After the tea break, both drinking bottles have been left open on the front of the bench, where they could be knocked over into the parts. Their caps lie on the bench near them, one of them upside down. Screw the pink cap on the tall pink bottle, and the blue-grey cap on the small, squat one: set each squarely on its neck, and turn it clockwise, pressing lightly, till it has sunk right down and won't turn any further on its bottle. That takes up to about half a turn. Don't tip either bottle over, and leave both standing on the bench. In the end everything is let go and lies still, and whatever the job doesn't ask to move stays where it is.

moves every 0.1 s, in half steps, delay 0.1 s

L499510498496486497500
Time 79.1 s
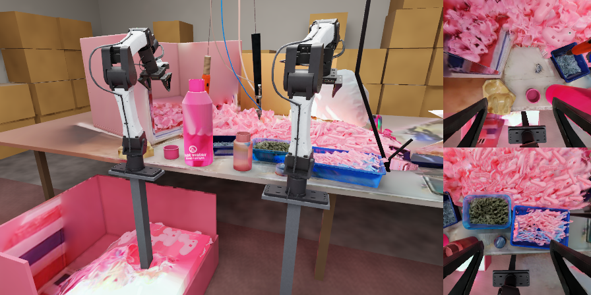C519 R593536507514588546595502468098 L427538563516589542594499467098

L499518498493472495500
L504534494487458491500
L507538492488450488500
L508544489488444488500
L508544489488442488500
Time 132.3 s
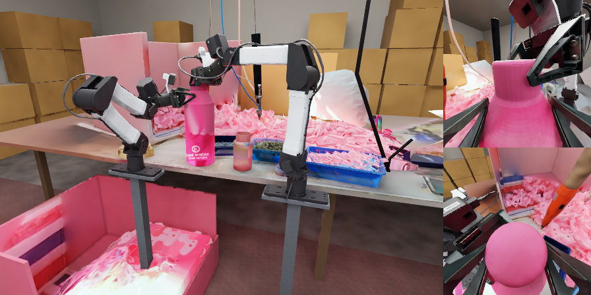C519 R475527530444541572579502561071 L473537528598481504504502400094

L501510497495504503500
L501510497495504503500
L501510497495504503500
L501510497495504503500
L501510497495504503500
L501510497495504503500
L501510497495504503500
L501510497495504503500
L501510497495504503500
L501510497495504503500
R509504505499514498500 L501510497495504503500
R516504510497526499500 L501510497495504503500
R521508512497540499500 L501510497495504503500
R527510514497550499500 L501510497495504503500
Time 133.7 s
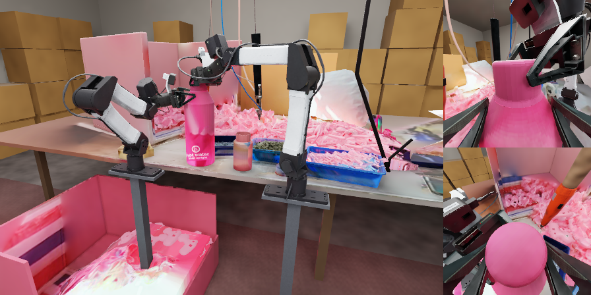C519 R476527529448541575582502557071 L473537528598481503504503400093

R524510513497556499500 L501510497495504503500
R520512510496556497500 L501508497
R512510507496552497500 L500506496
R505510506497550499500 L500504496
R495508504498536501500
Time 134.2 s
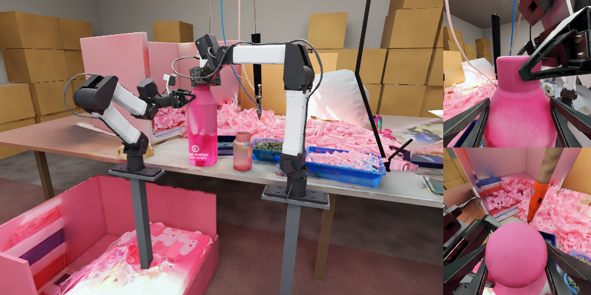C519 R479527530472541587595501530071 L473538529598482503503499400091

R487508502498524501500
R480506501498512501500
R479506499498506501500
R478506500
R479506499
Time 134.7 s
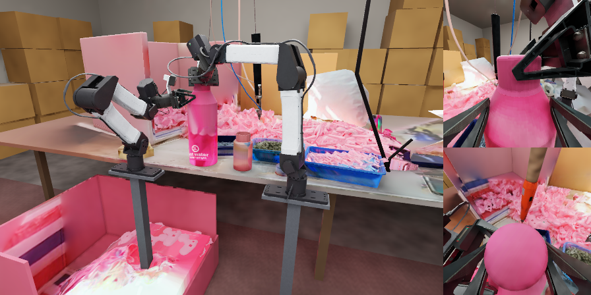C519 R479528530482541589598501519070 L473538529598482503503499400091

R478504500
R479504502
R479504502
R479504502
R480504501
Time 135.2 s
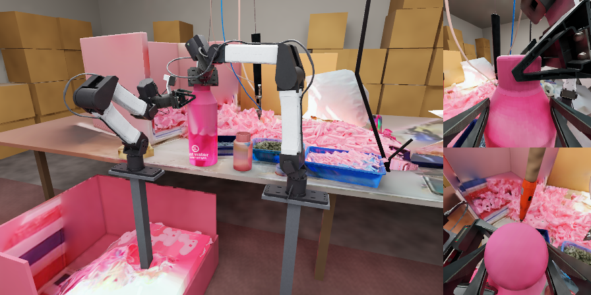C519 R479528530485541590599500517070 L473538529598482503503499400091

R482502500
R482502500499494503500
R484502499499494503500 L500498496
R484502499499494503500 L500498496
R485502496500494504500 L502498495
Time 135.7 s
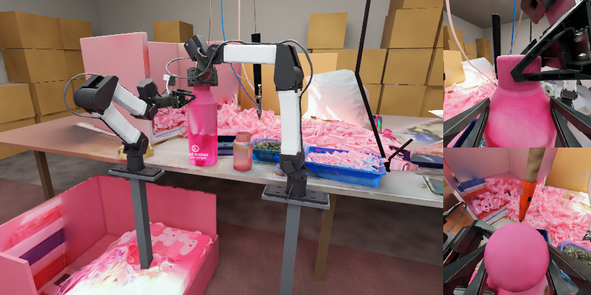C519 R479528531485541590599499516070 L473538529598482504503499400091

R486502498499494503500 L502500495
R486502498500494504500 L502498495
R486502498500494504500 L502500495
R486502498499494503500 L502498495
R486502498499494503500 L502498495
R486502498500494504500 L502498495
R486502498500494504500 L502498495
R486502498499494503500 L502500495
R486502498499494503500 L502500495
R486502498499494503490 L502492495503502501514
R488502497499494503490 L502488495503502501508
R488502497499496503460 L485482496504494500500
R489504496497496504460 L469476495510486497500
R494504496497498504460 L451470491517476494500
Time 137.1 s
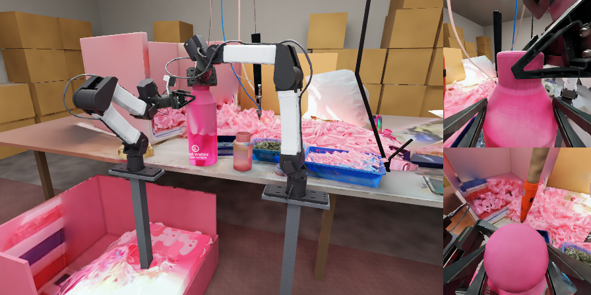C519 R477528531483540590598499519068 L471540529599485506506496400098

R498504496 L446462486527472491500
R503504496 L455452484531474490500
R507500496497504504490 L465442479537480489500
R510496497497506504490 L470438475541484489500
R513496498497506504490 L477440476539488490500
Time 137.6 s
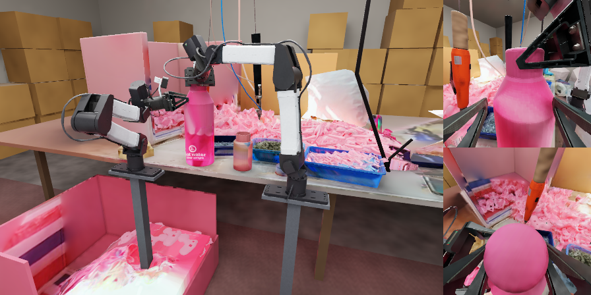C519 R475528531480541589598501521068 L463541529596484521521500402098

R508492498497506504490 L486440476536492491500
R505488497498506505490 L494440474534498492500
R501488497498506505490 L494442474531498491500
R499486498498506505490 L495442476531498491500
R499488498498504505490 L495442476531498491500
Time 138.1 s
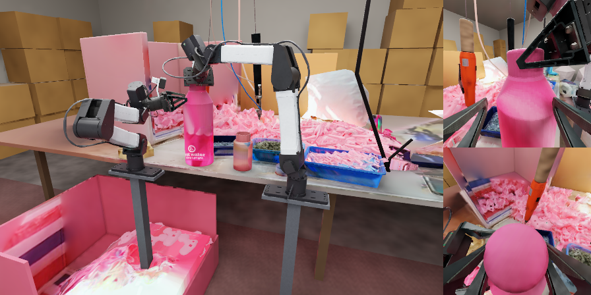C519 R474528530481541589598500521068 L462540529596483523524502403098

R499490498501504506490 L496444478530498492500
R504496498500504504490 L496450482525498492500
R506502499 L497458486522498494500
R507502501 L498470492515498495500
R507502501 L498482496510498497500
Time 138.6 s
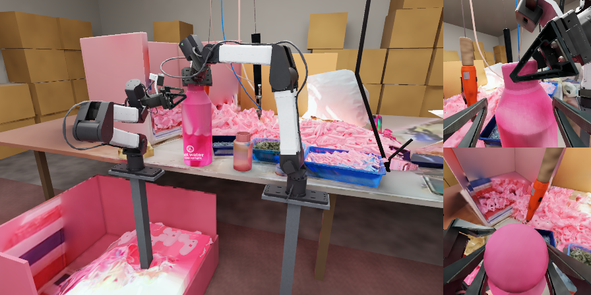C519 R473528530481541589598500521068 L461535527595478522525513404098

R507502501 L499492498
R507502501
R508502503
R508502503
R508502503
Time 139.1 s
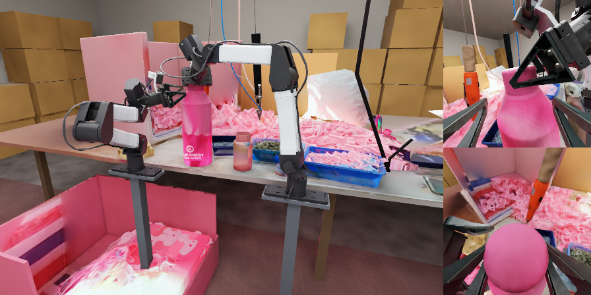C519 R473528530481541589598500521068 L461533526595476522526515405098

R508502503
R508500503
R508500503
R508502503
R506500504
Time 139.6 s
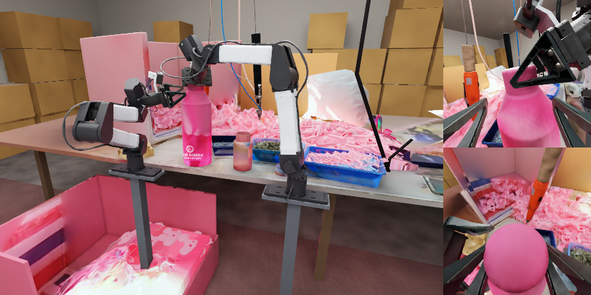C519 R473528530481541589598501520068 L461533526595476522526515405098

R506502504
R506502504
R505502502
R503502501500502500531
R502502499500502500531
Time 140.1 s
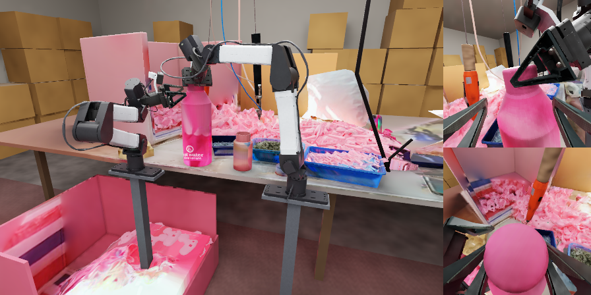C519 R473528530480541589598503520072 L461534526595477522526514404098

R504500500501502497526
R516488506508504485500
R520486508510504480500
R519486506510502480500
R523478480508496480500 L497488488504500498500
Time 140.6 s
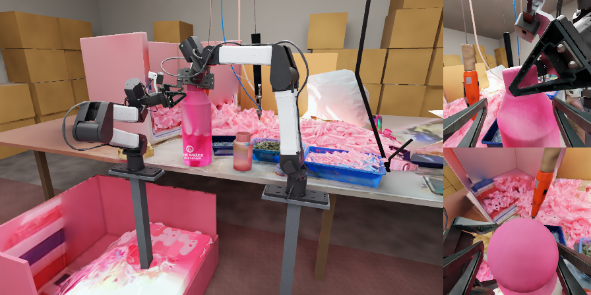C519 R471530529478543588597510520098 L461534526595477522526514404098

R527472451507490483500 L496478478510500497500
R547468432501484484500 L493452477513498494500
R567464423498480483500 L492432484510494493500
R569466437497482484500 L493434495505492491500
R577484453492478479500 L501446502504490489500
